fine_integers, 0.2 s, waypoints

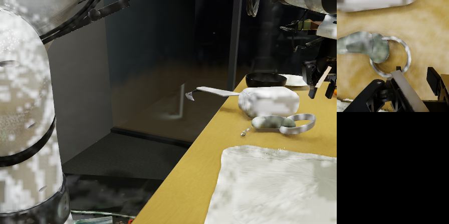R 412 -602 126, 21 1 -98, 6 -100 0, 42. Camera -327 -229 344, 93 5 -35, 5 -100 0
41195,-60151,12614,-31146,-858,-3335,4163

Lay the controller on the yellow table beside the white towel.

39362,-58575,15484,-31149,-865,-3267,4172
